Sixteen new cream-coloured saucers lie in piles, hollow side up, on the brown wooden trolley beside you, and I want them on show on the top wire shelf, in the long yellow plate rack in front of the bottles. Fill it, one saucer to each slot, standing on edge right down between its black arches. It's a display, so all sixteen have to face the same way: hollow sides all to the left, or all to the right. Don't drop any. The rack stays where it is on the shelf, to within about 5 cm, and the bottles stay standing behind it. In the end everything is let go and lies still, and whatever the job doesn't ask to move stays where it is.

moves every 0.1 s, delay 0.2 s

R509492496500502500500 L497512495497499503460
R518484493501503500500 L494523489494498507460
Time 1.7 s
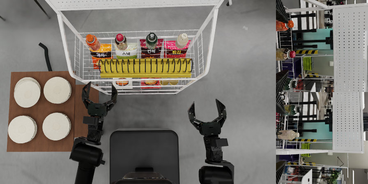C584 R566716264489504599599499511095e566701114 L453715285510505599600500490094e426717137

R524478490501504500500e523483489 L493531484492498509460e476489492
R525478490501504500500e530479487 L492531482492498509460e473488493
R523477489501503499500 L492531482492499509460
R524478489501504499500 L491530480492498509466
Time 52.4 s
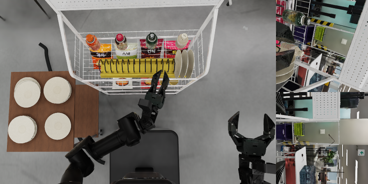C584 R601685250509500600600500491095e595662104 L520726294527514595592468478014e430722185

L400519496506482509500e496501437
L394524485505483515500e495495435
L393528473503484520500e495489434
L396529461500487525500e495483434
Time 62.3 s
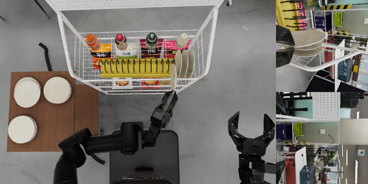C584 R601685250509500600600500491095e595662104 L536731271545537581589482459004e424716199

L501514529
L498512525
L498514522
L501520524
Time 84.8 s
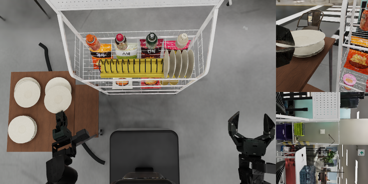C584 R601685250509500600600500491095e595662104 L391753244469557576522582447004e383680131

L506493493
L499497501
L499497501
L500498501
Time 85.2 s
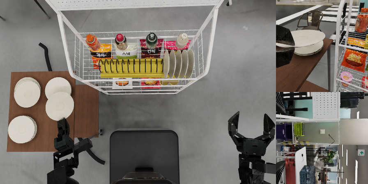C584 R601685250509500600600500491095e595662104 L396747237469558576523582447004e383673126

hold
hold
L500498501
L500498501
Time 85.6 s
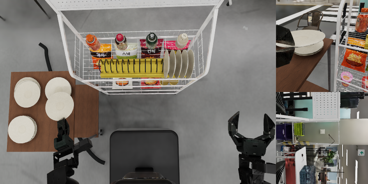C584 R601685250509500600600500491095e595662104 L396747237469558576523582447004e383673126

hold
hold
hold
hold
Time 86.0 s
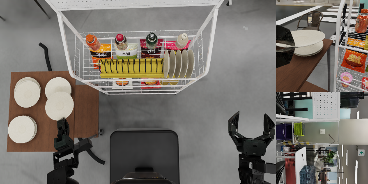C584 R601685250509500600600500491095e595662104 L396746237469557576523582447004e383674126

L502501501501500499497e501501499
L509505503501500496497e502505500
L521512504501501492497e504511501
L533516507502501489497e506517503
L544517510504501485497e507522505
L555515514505502481497e508525507
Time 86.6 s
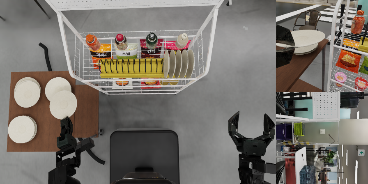C584 R601685250509500600600500491095e595662104 L402749239474558577529581449004e384677126

L564512516505502478497e510528510
L573507519507502475497e511532515
L581500521508502473497e513534519
L585492521507501472497e514535524
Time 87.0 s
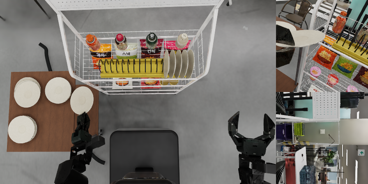C584 R601685250509500600600500491095e595662104 L426754245492556582550574455004e388687130

L588483521507501470497e515535529
L589476519506501469497e515533533
L585471515504501470497e515530537
L580467511503502471497e515527540
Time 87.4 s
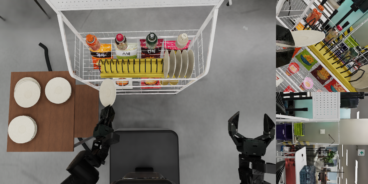C584 R601685250509500600600500491095e595662104 L460750254514545588577552462004e393701140

L574467507501502473497e515522542
L567471502498502476497e515519544
L561473498496502478497e515515545
L553478495495502482497e514510544
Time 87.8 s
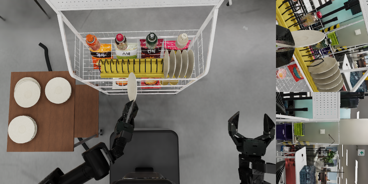C584 R601685250509500600600500491095e595662104 L491737259530534589591518462004e399711156

L545485492494503486497e513506541
L538491490493503489497e511503538
L531495490493502492497e510501535
L525498491494502494497e509499530
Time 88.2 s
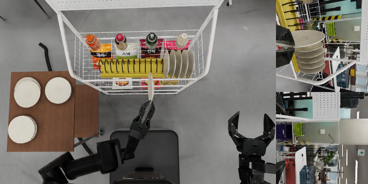C584 R601685250509500600600500491095e595662104 L511729257540532586592493460004e404715173

L519501492495502496497e507498524
L512502494496502498497e505498517
L508501496497501499497e503499510
L504501498e502500505
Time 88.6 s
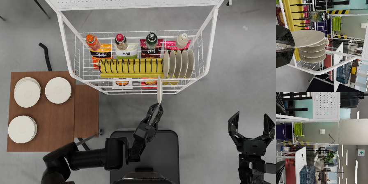C584 R601685250509500600600500491095e595662104 L520729254544536583590482460004e407715184

L503501498
L501501499
hold
hold
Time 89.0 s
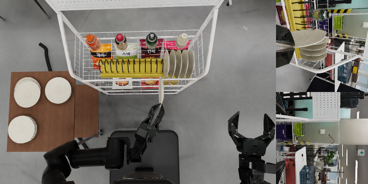C584 R601685250509500600600500491095e595662104 L521729253544537582590482460004e408714187

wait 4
L500502509
L500503518500501500497
L498503530
L499504536
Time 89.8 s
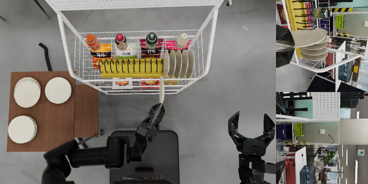C584 R601685250509500600600500491095e595662104 L521730255545537581589481459004e408714188

L499503530
L500504530
L501507533
L499506529
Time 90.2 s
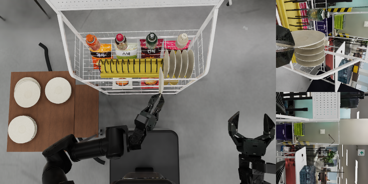C584 R601685250509500600600500491095e595662104 L521732267546537581589481459004e409713192

L499508528
L501512531
L498510528
L498514525
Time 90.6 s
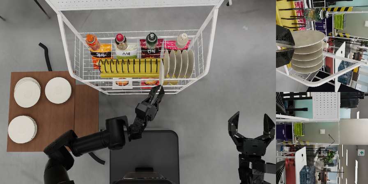C584 R601685250509500600600500491095e595662104 L522735278546537581589481458004e411712196

L501519527
L499516524
L497513517
L499513512
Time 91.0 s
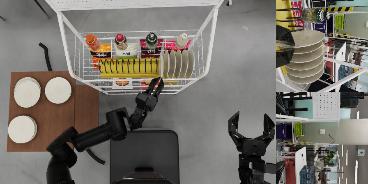C584 R601685250509500600600500491095e595662104 L522742288546537581589481458004e414713199

L499512509
L500508505
L501504502500500500514
L500502500500500500512
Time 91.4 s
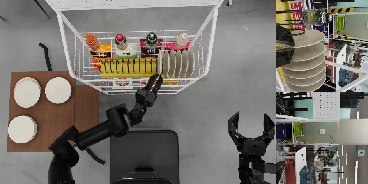C584 R601685250509500600600500491095e595662104 L521746292545537581589481459004e416713200

L499501499500500501509
L499501498
L496496490
L494492483
